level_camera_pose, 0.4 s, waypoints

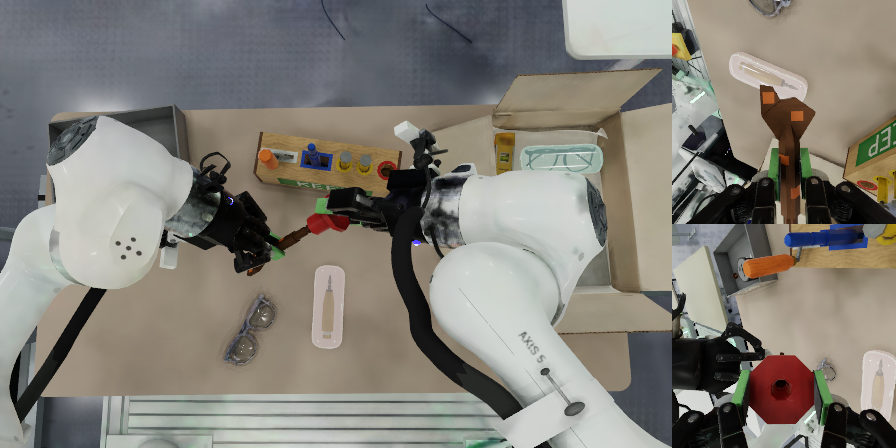R -10 643 92, -76 64 11, 62 77 -18, 57. L -109 712 43, 49 82 -29, -15 41 90, 19. Camera 904, -1 99 11, 100 1 0
R497661273424564511562577482057 L473678261549582471485541590019

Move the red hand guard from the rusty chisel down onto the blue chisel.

R500659274425565511562576482016 L471679260550582471485540590000
